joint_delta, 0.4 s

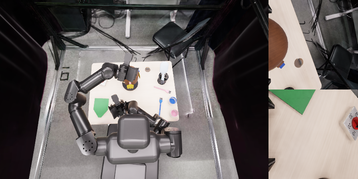R joints -14 -3 52 -107 -69 58 -70, 348 136 15, 55 27 -79, 43 -90 -1, 84. L joints -84 29 -73 -92 132 49 65, 549 2 281, 59 -25 -76, -40 -92 0, 105. Camera 25 1 1270, 33 -2 -94, -4 -100 1

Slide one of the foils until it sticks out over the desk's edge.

R492493508504498491501499 L500500500500500500500501
